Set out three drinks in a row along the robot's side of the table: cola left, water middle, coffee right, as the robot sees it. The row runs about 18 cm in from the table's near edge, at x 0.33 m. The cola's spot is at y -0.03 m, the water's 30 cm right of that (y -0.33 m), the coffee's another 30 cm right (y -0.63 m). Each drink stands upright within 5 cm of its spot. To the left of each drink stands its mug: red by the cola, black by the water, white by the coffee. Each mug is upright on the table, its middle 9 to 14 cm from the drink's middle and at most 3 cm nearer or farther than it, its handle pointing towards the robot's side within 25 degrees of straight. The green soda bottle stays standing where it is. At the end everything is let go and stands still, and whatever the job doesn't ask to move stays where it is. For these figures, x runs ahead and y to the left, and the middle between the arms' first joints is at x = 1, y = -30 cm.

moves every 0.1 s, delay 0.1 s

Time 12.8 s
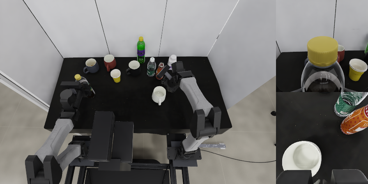C561 R544711370471589534566492575016 L412690372502518598600499498058

R489461496502513500519
R491468498503511500506
R495480498502508501500
R500493497499506501500
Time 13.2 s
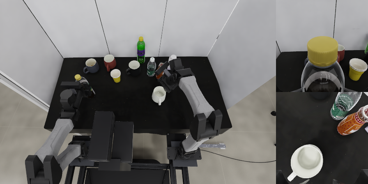C561 R541701369475589539572490569046 L412691372502519598600499498058

R501498498499504501500
R500497500
R499497501
R499497501
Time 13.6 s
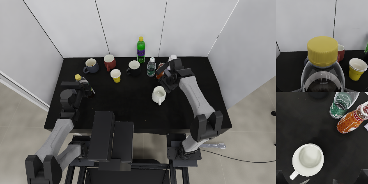C561 R541702368476589538573492567046 L412691372503519598600499498058

R499497501
R500497502
R500497502
R500497502
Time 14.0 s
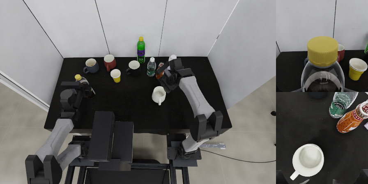C561 R541701368476589538574492566046 L412691372503519598600499497058

R499498501
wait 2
R495507510500499499500
R489515521
R487527525
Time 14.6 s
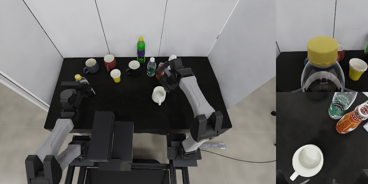C561 R540700370476589539574491566046 L412691372503519598600499497058

R486542525
R490548517
R493549511
R495543507
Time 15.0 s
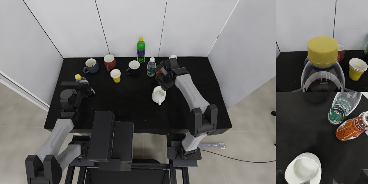C561 R537710375476589539574491567046 L412691372503519598600499497058

R495536507
R495529506
R495526504
R496524501
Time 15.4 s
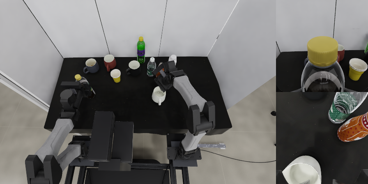C561 R536714377475588541574490566046 L412691372503519598600499497058

R497523499
R498521498497500499500
R498521497496500499500
R499521496496500499500
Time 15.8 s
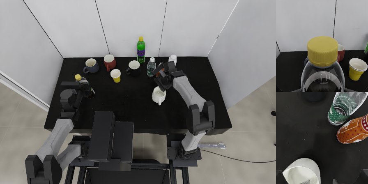C561 R536715378475587542574489566046 L412691372503519598600499497058

R498520496496500499500
R499518496496500499460
R499511497497500500460
R500503500499500500467
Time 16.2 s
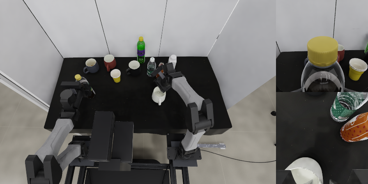C561 R536720377476589538574491567012 L412691372503519598600499497058

R500498501501500500489
R500498501501500500493
R500498501501500501493
R500498501501500501493
R500490501
R500482501
R503473499
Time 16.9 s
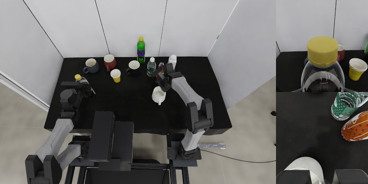C561 R536721377477589538574491566008 L412691372503519598600499497058

R505464496
R504466498
R502470500503500501493
R502474500504500501493
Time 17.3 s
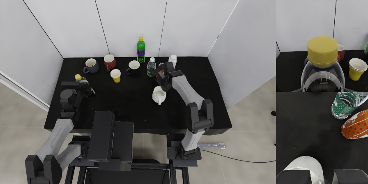C561 R536718375477591536574492567007 L412691372503519598600499497058

R502475502504500501493
R501475503505500502493
R501475504506500502493
R500477505506500502493
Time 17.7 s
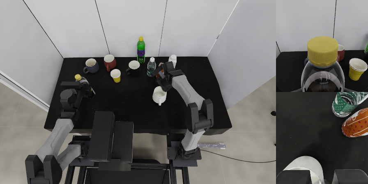C561 R537716375478591535574492566007 L412691372503519598600499497058

R500483504504500502493
R499492503
hold
R499506497
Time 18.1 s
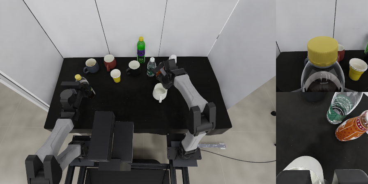C561 R537710376477589540575490565007 L412691372503519598600499497058

R499506497
R499505498
R499505499
R500505499
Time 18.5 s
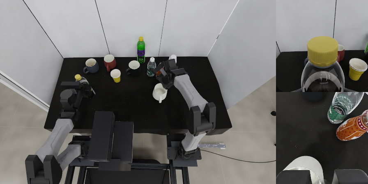C561 R537710376476589540575491566007 L412691372503519598600499497058

R500505499
R500505499
R500505499
R500505499
R510501490499499499493 L500503493
R519496481 L499506485
R526497475499498499493 L499511484498500500490
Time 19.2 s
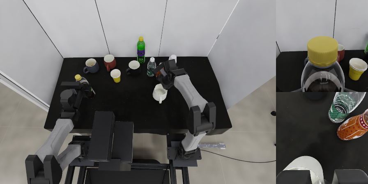C561 R538712375476589538574492566007 L412692372503519598600499497058

R526492476 L499510486
R518489483504497500493 L500508492498500500490
R509497489504496500493 L500512494
R504503494503496500493 L500512496
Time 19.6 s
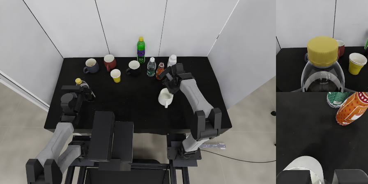C561 R546713368477591536574492566007 L412696368502521598600499498058

R502507497503496501493 L500510497
R502504501504497501493 L500507499
R501500504505498501493 L500502501
R499498507506499501493 L500501502
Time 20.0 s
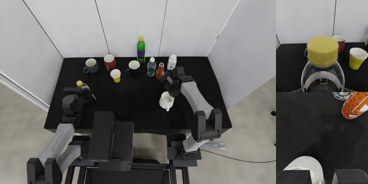C561 R548718364476592533572494569007 L412700367502523597600499498058

R498498507506499501493 L501501502
R498500506506499501493 L501503501
R498500505505500500493 L501504501
R499497505505500500493 L501502501
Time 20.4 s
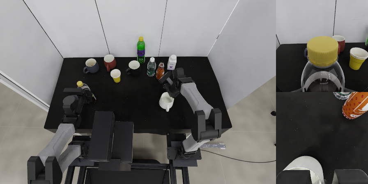C561 R548720365476591534572494569007 L412702367502522598600499498058

R499494506505500500493
R499494505504500500493 L501497501
R499494504504500500493 L501498501
R499494503503500500493
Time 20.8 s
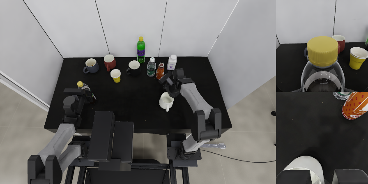C561 R548720365476591535572493569007 L412702367502522598600499498058

R499494503503500500493
R499494503503500500493
R499494502
R500495502
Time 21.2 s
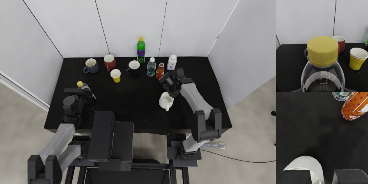C561 R548720366475590536572492569007 L412702367502521598600499498058

R500497501
hold
hold
hold
R501500500500500500533 L499500499500500500517
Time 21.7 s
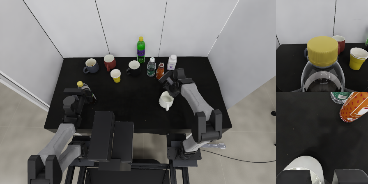C561 R548719366475589537572491569007 L412702367502521598600499498058

R501499500500500500533 L499500498500500500517
R501495500500500500530 L499499488500500500516
R500492499499500500508 L500504476
R500486498 L499513461493500500500
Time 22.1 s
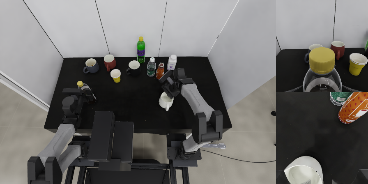C561 R548718367475589539572490569042 L412696367502513599600499498074

R500480498 L498527451488500501500
R500482496 L498540457483500501500
R501482494497500500500 L508550463478502500500
R501483492495500500500 L517554468474503500500
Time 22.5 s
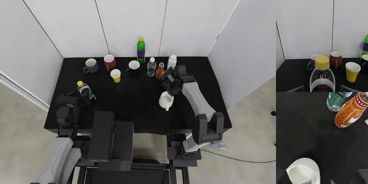C561 R547711368475587542572488568039 L412686356503500600600499497074

R500483496497501502500 L530556473472505500493
R499483501499501503500 L535552478473505500493
R499491500498501503500 L523542484477501501500
R499491505499502504505 L518532497480499502496
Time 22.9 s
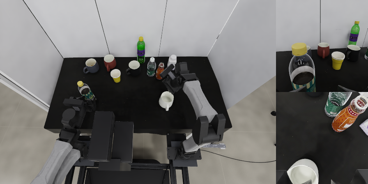C561 R547705370473586544572488568039 L427693351516513598599496484068

R499489511501503506505 L518529507481499503493
R499488515502504507500 L523527512482501504500
R498489518502504507505 L526522517485504503496
R497491522502503507505 L525516521488504502494
